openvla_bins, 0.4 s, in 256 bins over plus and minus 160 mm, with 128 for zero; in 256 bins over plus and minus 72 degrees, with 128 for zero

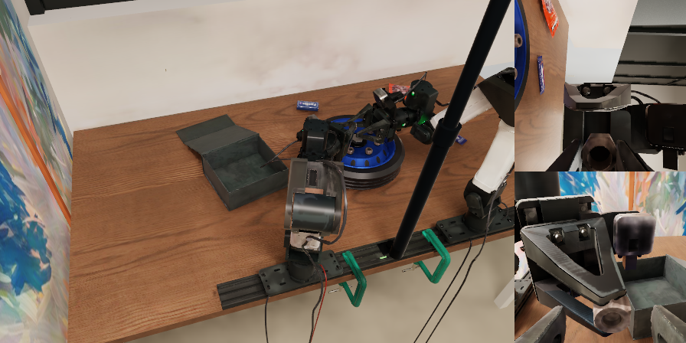R 263 -116 1094, -95 22 -22, -31 -64 70, 52. L 245 -114 1084, 67 -50 55, 1 -73 -68, 20. Camera 912, 0 -71 -70

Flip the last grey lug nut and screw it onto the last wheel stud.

128 128 128 128 128 128 138 128 128 128 128 128 128 24
